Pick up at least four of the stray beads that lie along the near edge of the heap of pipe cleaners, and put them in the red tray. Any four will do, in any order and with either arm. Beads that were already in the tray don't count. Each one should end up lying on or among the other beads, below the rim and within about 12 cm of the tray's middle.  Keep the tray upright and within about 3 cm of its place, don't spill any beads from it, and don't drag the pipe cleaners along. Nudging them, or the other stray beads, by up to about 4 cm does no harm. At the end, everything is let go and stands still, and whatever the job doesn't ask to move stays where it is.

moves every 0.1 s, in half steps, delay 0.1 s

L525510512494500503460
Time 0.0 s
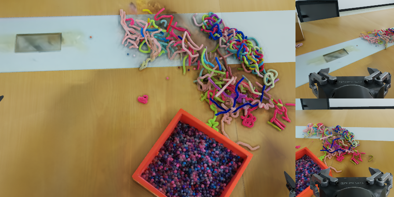C569 R593708290485559579599503516102e571665147 L399706342541558571588495453102e384670201

L550520524490498505460
L569518532489500507460
L569518532489500507460e428426545
L569520528489500507460
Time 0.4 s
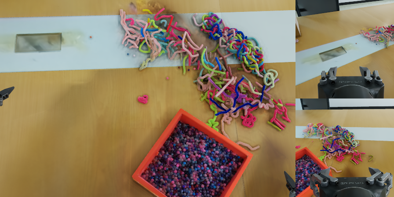C569 R593708290485559579599503516102e571665147 L410709348537564568590495456051e379666207

L543524508491502507465
L543520510490502505480e458442550
L553518525488498505492e449426579
L565524526487500509500
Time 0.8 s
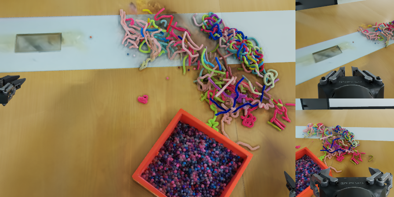C569 R593708290485559579599503516102e571665147 L420714352533570563590495458017e369653218

L541516514492502505500
L542512516492502505500e484462566
L551520526489498507500e486454592
L559520531489498509500
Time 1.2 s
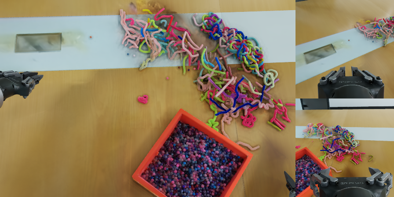C569 R593708290485559579599503516102e571665147 L430717356530576558591495458017e364644233

L533516515492500505500
L534514517492500505500e504478566
L545520526489498507500e512474591
L561522535489498509500
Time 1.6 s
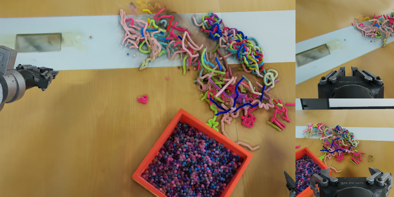C569 R593708290485559579599503516102e571665147 L438721359528580553591495459017e365640247

L536514523493498507500
L536514521492500505500
L543522526489498507500e532478585
L563522534489498507500
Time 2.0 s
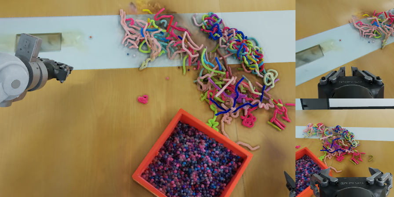C569 R593708290485559579599503516102e571665147 L448724364524585547592496461017e369638263

L530512523495498507500
L528514522492498505500e531484557
L541522526489498507500e547476578
L562520537489498507500
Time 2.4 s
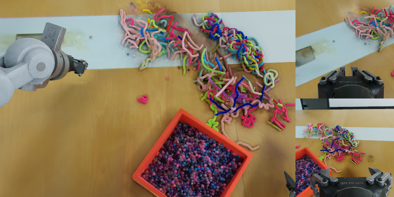C569 R593708290485559579599503516102e571665147 L459728369520589540592496462017e378635279

L528514526495498507500
L526516524493498507500e543484550
L539524527489496507500e562474569
L562522537489498507500
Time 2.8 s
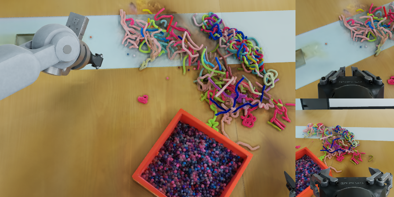C569 R593708290485559579599503516102e571665147 L467732372517592535593497463017e387633291

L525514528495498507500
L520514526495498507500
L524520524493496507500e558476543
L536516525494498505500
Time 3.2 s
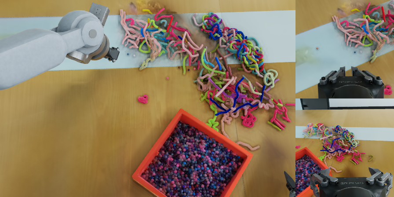C569 R593708290485559579599503516102e571665147 L477736377513595528593498464017e400630302

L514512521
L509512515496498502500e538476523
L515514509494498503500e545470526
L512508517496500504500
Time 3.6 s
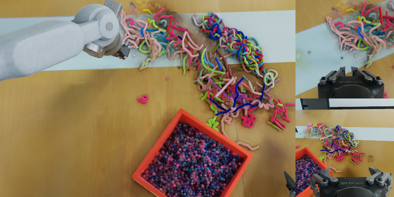C569 R593708290485559579599503516102e571665147 L481739379511596526594498465017e409627307

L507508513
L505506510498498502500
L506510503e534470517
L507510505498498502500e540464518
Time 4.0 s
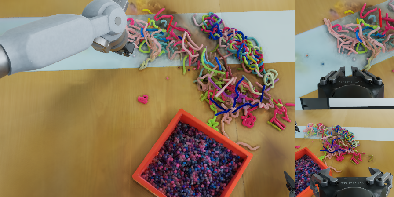C569 R593708290485559579599503516102e571665147 L484740381510597524594499466017e415625310

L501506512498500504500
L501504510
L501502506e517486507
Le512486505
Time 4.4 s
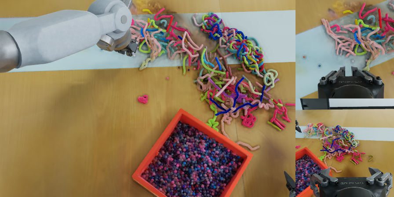C569 R593708290485559579599503516102e571665147 L485742382509597523594499466017e420621313

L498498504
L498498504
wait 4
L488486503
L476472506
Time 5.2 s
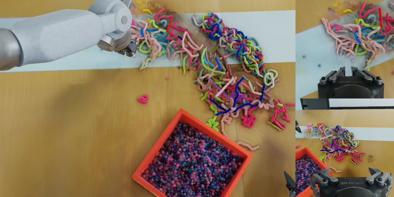C569 R593708290485559579599503516102e571665147 L484741382509597523594500466017e420619313

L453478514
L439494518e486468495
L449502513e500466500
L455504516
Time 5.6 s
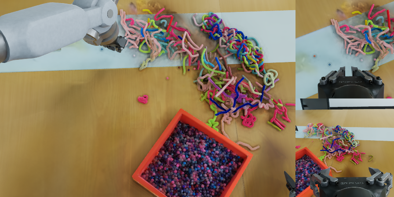C569 R593708290485559579599503516102e571665147 L474738385509597523594499466017e417615312

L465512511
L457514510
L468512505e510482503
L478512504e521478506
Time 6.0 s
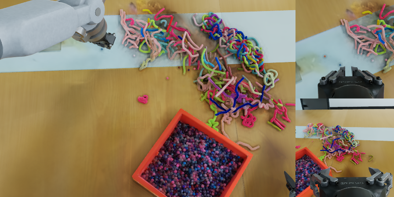C569 R593708290485559579599503516102e571665147 L469740387509597523594499466017e417613312

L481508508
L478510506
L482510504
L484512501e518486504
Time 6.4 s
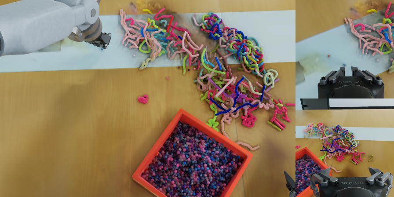C569 R593708290485559579599503516102e571665147 L466741388509597523594499466017e419611312

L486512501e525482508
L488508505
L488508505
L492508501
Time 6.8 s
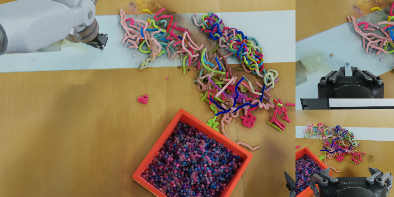C569 R593708290485559579599503516102e571665147 L463743389509597523594499466017e422609313

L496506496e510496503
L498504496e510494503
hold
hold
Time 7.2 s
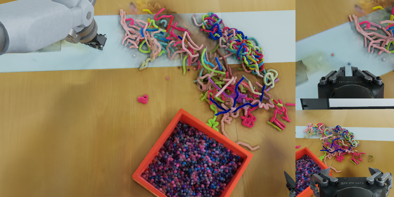C569 R593708290485559579599503516102e571665147 L462744389509597523594500466017e423609314

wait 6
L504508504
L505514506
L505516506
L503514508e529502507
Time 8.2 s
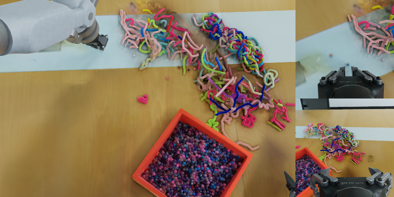C569 R593708290485559579599503516102e571665147 L463745389509597523594500466017e425610314

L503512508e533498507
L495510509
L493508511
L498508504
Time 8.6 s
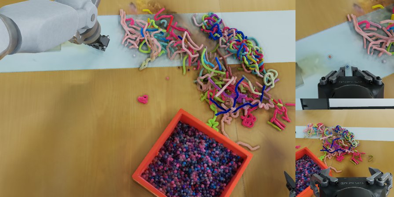C569 R593708290485559579599503516102e571665147 L464748390509597523594499466017e429610315

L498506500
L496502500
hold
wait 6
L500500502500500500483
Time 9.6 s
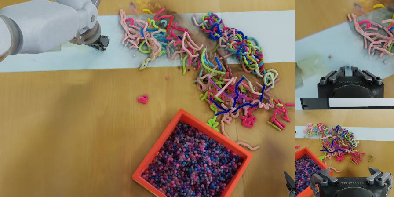C569 R593708290485559579599503516102e571665147 L464748390509597523594499466017e429611315

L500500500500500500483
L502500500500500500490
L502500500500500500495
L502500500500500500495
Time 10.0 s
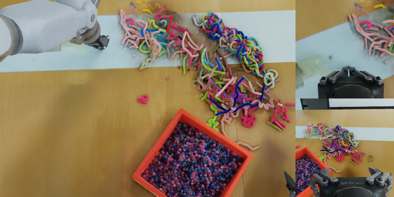C569 R593708290485559579599503516102e571665147 L464749391509597523594500466006e429610315

L502500500500500500495
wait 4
L505482491
L511464483
L527448467
L540448450
L547458438e497442490
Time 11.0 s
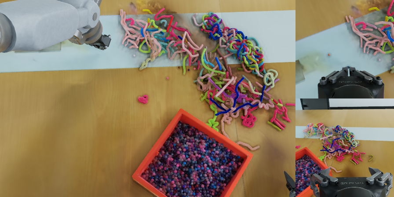C569 R593708290485559579599503516102e571665147 L467742387508597524594500467006e427604314

L544466436e499450490
L537472440
L541476440
L541476440
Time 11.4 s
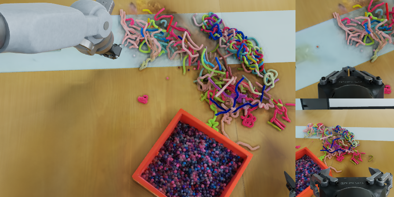C569 R593708290485559579599503516102e571665147 L475735375508597523594500466006e426595312

L541478440
L543480440e481494494
L545482440e477504494
L545486440
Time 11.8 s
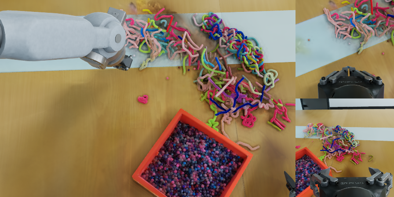C569 R593708290485559579599503516102e571665147 L482731364508597524594501466006e425591311

L544490436
L545486438
L545486442e482520502
L543490442e476534502
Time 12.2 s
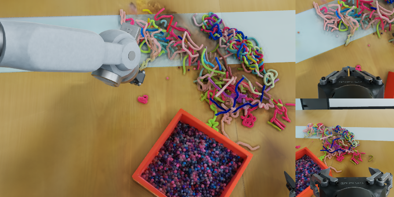C569 R593708290485559579599503516102e571665147 L492728351508597524594501466006e424591310

L544496436
L546494436
L543496438e499534508
L543498438e493548509
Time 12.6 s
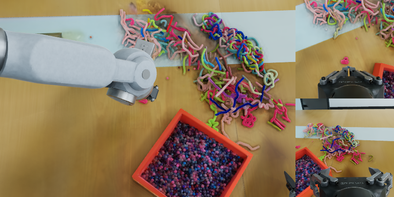C569 R593708290485559579599503516102e571665147 L500727340508597524594501466006e424595312

L544502436
L547502438
L544504436e513550511
L541506438e505564510
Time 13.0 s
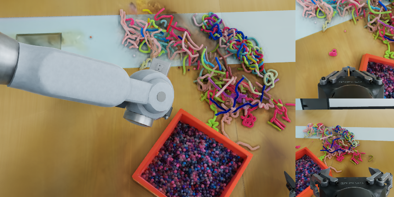C569 R593708290485559579599503516102e571665147 L507727330508597524594500466006e426601313

L543510438
L545512442
L541514442e525562508
L535520447e514578503
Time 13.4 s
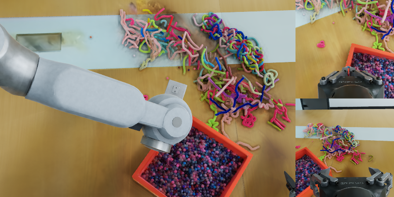C569 R593708290485559579599503516102e571665147 L515729318508597524594500466006e430611315

L532524451
L527518461
L516510480e508538497
L513512487e500544496
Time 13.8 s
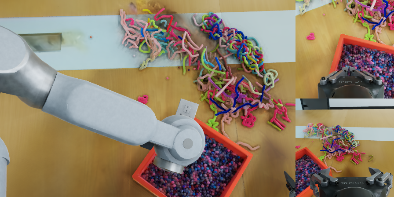C569 R593708290485559579599503516102e571665147 L521733310508597523594500466006e434622316

L511516485
L511514489
L507512491
L504510496
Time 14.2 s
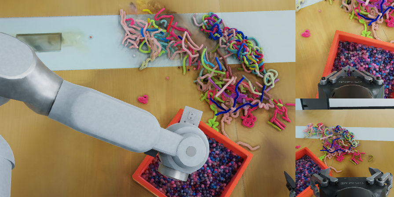C569 R593708290485559579599503516102e571665147 L523736306509597523594499466006e435628315

L502510498e500522496
L504510498e500526496
L504512496
L504508500
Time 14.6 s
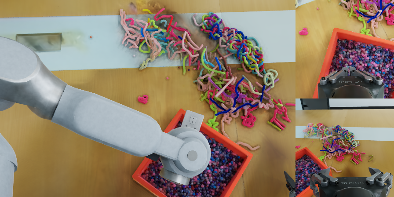C569 R593708290485559579599503516102e571665147 L524738305509597523594500466006e436631315

L502506502500500500514
L500506502500500500511
L500504502500500500509
hold
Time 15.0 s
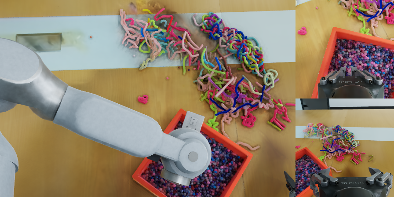C569 R593708290485559579599503516102e571665147 L524739305509597523594500466015e436632315

hold
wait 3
L495484511
L490468521
L482458546
